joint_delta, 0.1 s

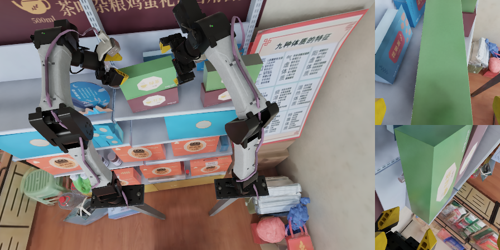R joints 28 109 138 -84 -17 94, 349 -6 604, 34 51 -79, -77 -33 -55, 94. L joints 7 111 124 -90 51 73, 395 174 564, 25 -75 -61, -95 -31 -1, 94. Camera -141 -37 1093, 47 -2 -88, -7 -100 -2

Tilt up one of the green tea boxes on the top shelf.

R506511515514493521500 L496514507491533522500
